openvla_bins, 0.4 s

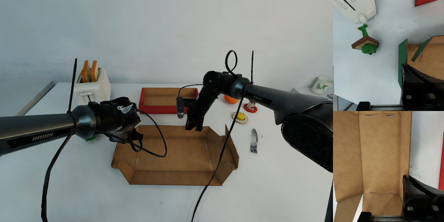R 90 65 574, -28 71 65, 1 -67 74, 2. L -170 98 502, -33 41 85, 93 27 24, 2. Camera 512, 2 -73 -68

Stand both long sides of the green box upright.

128 128 128 128 128 129 0 127 129 127 127 127 130 71
